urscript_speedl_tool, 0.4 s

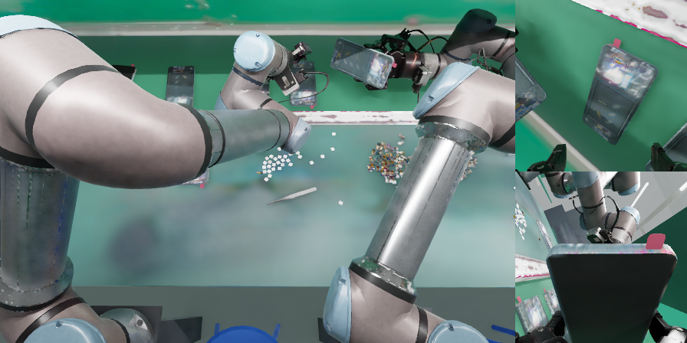R 281 650 632, -99 -13 -5, 10 -91 41, 87. L 91 678 646, 34 74 58, -80 55 -24, 87. Camera 780, -1 91 42, 100 1 0

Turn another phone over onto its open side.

speedl(in_tool([0.001, 0.000, 0.001, 0.00, 0.00, -0.01]), a=5) # right
rq_move(50) # right
speedl(in_tool([0.020, -0.059, 0.013, 0.05, -0.08, -0.26]), a=5) # left
rq_move(0) # left
